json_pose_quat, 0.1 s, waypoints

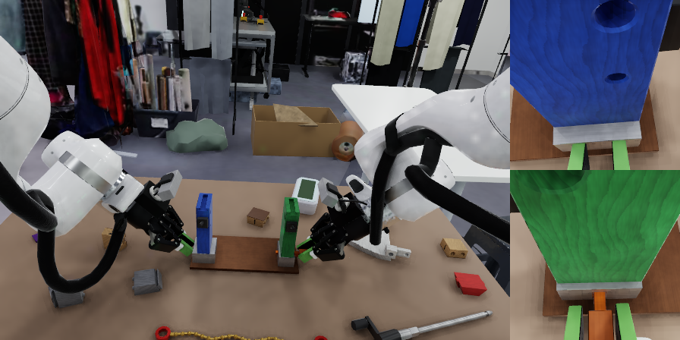R 512 -136 31, 1 72 -69, 100 0 1, 25. L 514 133 32, -1 -71 -70, -100 1 0, 20. Camera -115 16 593, 87 -3 -49, -1 -100 6
{"right": {"position": [0.512, -0.136, 0.031], "rotation": [0.272, -0.650, -0.651, -0.283], "gripper": 0.025}, "left": {"position": [0.514, 0.133, 0.032], "rotation": [0.274, 0.651, -0.654, 0.270], "gripper": 0.020}}

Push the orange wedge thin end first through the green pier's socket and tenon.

{"right": {"position": [0.511, -0.137, 0.032], "rotation": [0.278, -0.648, -0.648, -0.288]}, "left": {"position": [0.514, 0.135, 0.033], "rotation": [0.273, 0.651, -0.654, 0.271], "gripper": 0.021}}
